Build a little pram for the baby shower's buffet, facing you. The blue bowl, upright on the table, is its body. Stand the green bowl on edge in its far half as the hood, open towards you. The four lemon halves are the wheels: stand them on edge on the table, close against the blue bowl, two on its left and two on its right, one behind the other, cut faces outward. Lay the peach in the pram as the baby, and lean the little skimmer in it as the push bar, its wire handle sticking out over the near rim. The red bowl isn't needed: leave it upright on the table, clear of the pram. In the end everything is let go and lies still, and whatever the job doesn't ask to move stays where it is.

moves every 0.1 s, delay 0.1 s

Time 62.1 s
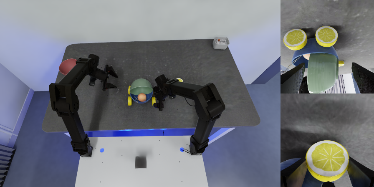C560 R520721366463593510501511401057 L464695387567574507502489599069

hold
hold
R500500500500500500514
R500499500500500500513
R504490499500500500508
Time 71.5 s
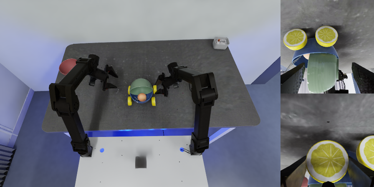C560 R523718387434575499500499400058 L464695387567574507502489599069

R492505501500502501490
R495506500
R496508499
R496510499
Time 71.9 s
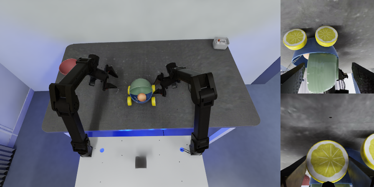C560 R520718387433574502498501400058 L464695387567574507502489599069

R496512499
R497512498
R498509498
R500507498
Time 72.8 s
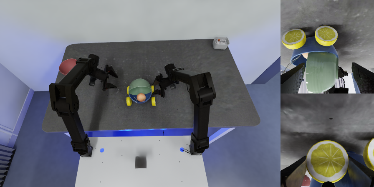C560 R518721387433574501498500400058 L464695387567574507502489599069

R501503500
hold
hold
hold
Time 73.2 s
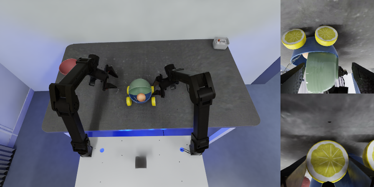C560 R519721387433574501498500400058 L464695387567574507502489599069

R501500500500500500514
R501499500500500500512
R507492500500500500507
R514485500
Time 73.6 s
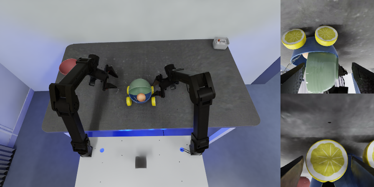C560 R519722387433575501498499400069 L464695387567574507502489599069

R520474499
R522465499
R525456498
R527451496
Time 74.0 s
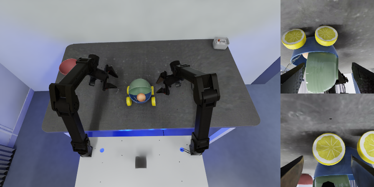C560 R527713388434575502497500400069 L464695387567574507502489599069

R525454495
R520461494
R513473494
R509479495
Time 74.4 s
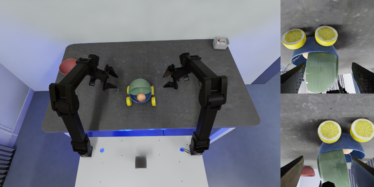C560 R536698388434575502497500400069 L464695387567574507502489599069

R504487497
R501492498
R500495499
R499495499
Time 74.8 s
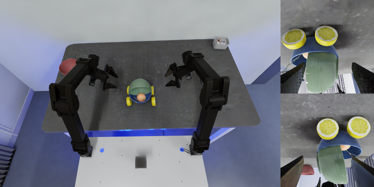C560 R537695388434575501497499400069 L464695387567574507502489599069

R499495499
R499495499
R500496499
R500498500
hold
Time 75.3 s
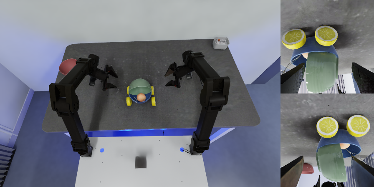C560 R537694387433574501498499400069 L464695387567574507502489599069

hold
hold
L506509494498499500460
L511519488497499499460
L516526485496499499460
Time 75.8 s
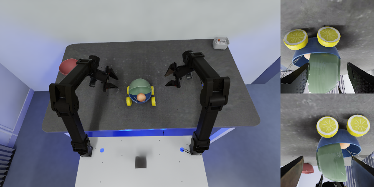C560 R537694387433574501498499400069 L465697385567574505502492600045

L518527485496499498472
L517522488496498498485
L518521492498498498500
L520522495499499498500
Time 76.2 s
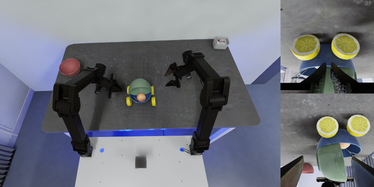C560 R537693387433574501498500400069 L472708378568573501501498600006

L521520498
L521518501
L517511503
L513507502
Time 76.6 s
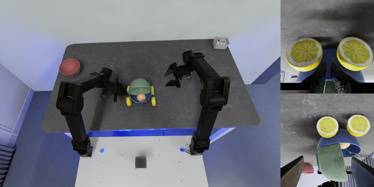C560 R537693387433574501498500400069 L479715377569572500501499600006

L510505502
L511504501
L508503501
L504501501
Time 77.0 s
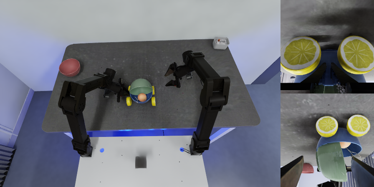C560 R537693387433574501498500400069 L483716377569572501500499600006

L492492502
L482482502
L476475501
L475475499
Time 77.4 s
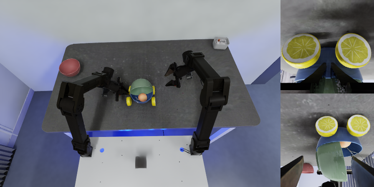C560 R537693387433574501498500400069 L479712378569572501499499600006

L486485497
L495494497
L501500498
hold
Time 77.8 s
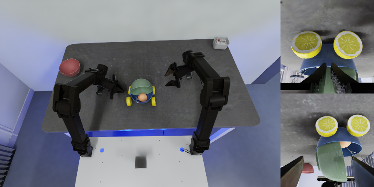C560 R537693387433574501498500400069 L474707378569572501499499600006

hold
L499503489500500500540
L497507479500500500540
L495510471500500499540
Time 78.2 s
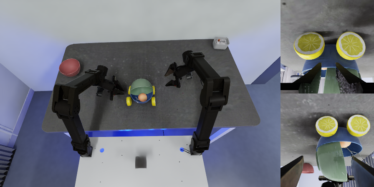C560 R537693387433574501498500400069 L473708375569572501500499600029

L495511469501500499530
L496508477501500499517
L501508482501500499506
L504511482
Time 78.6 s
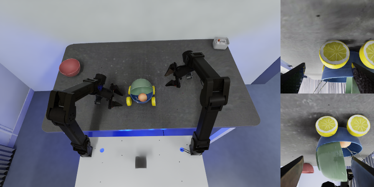C560 R537693387433574501498500400069 L472712363569572500500500600068

L510513485
L514513492
L513508499
L509505501
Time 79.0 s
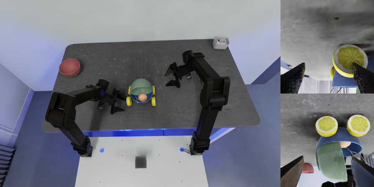C560 R537693387433574501498500400069 L476717358570571499502500600069

L508503502
L508503502
L505502502
L502501502
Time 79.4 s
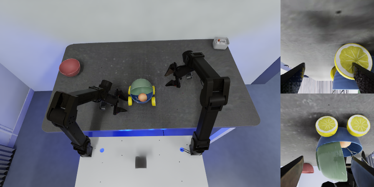C560 R537693387433574501498500400069 L479718357570571500501499600069

L492495502
L483490502
L478483502
L477479499
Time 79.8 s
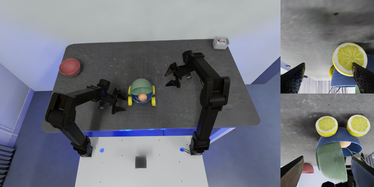C560 R537693387433574501498500400069 L475715358570572501500499600069

L477471498
L475466497
L479469496
L482475496
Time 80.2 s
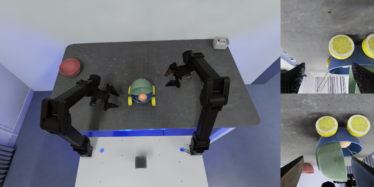C560 R537693387433574501498500400069 L466704359570571502499498600069

L490486496
L496495497
L500499498
hold
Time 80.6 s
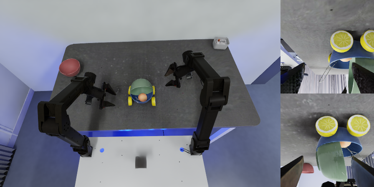C560 R537693387433574501498500400069 L463699358570572501500499600069

hold
hold
hold
hold
